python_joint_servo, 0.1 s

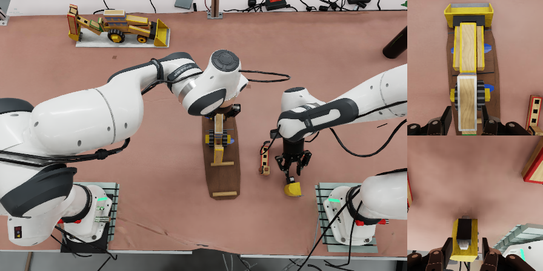R joints -6 12 46 -152 15 120 19, 114 -307 66, -69 -14 -71, 19 -98 1, 44. L joints -83 17 25 -109 -9 123 -53, 300 -9 210, -1 0 -100, -2 -100 0, 44. Camera -49 27 1057, 31 3 -95, 0 -100 -3
right.servo_j([-0.109, 0.216, 0.802, -2.652, 0.257, 2.097, 0.335])
right.gripper.move(0.044)
left.servo_j([-1.452, 0.298, 0.440, -1.901, -0.161, 2.155, -0.932])
left.gripper.move(0.044)

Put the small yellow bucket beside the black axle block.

right.servo_j([-0.088, 0.260, 0.803, -2.680, 0.262, 2.173, 0.354])
